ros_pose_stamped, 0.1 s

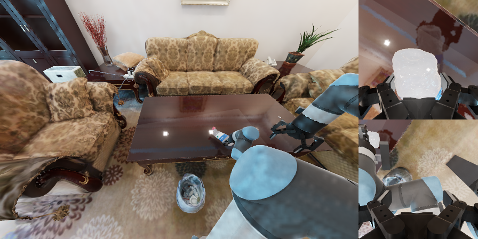R 434 -85 865, -13 14 -98, -76 -65 0, 85. L 643 -4 576, 42 -2 -91, -50 83 -25, 70. Camera 208 405 1285, 69 -4 -72, -5 -100 1
right_pose: {position: {x: 0.4340, y: -0.0851, z: 0.8653}, orientation: {x: -0.903, y: 0.419, z: 0.089, w: 0.039}}
right_gripper: {position: 0.0847}
left_pose: {position: {x: 0.6431, y: -0.0039, z: 0.5764}, orientation: {x: -0.283, y: 0.935, z: -0.071, w: 0.203}}
left_gripper: {position: 0.0696}

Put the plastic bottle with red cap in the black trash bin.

right_pose: {position: {x: 0.4340, y: -0.0850, z: 0.8652}, orientation: {x: -0.903, y: 0.419, z: 0.089, w: 0.039}}
right_gripper: {position: 0.0845}
left_pose: {position: {x: 0.6424, y: -0.0035, z: 0.5790}, orientation: {x: -0.283, y: 0.934, z: -0.073, w: 0.205}}
left_gripper: {position: 0.0300}
